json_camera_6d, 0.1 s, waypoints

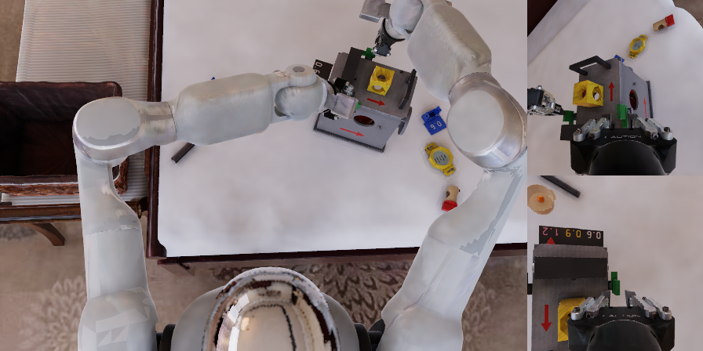R 284 -325 1166, -2 -1 100, 32 -95 0, 24. L 215 -180 1120, 50 -8 86, -29 92 25, 26. Camera 1278, 1 -31 -95
{"right": {"position": [0.284, -0.325, 1.166], "rotation": [-0.946, -0.324, -0.024, 0.324, -0.946, -0.004], "gripper": 0.024}, "left": {"position": [0.215, -0.180, 1.120], "rotation": [0.814, 0.374, -0.445, -0.288, 0.925, 0.250], "gripper": 0.026}}

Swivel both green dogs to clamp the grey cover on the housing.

{"right": {"position": [0.283, -0.325, 1.178], "rotation": [-0.945, -0.325, -0.027, 0.325, -0.946, -0.003], "gripper": 0.023}, "left": {"position": [0.218, -0.181, 1.131], "rotation": [0.815, 0.372, -0.445, -0.287, 0.925, 0.247], "gripper": 0.027}}
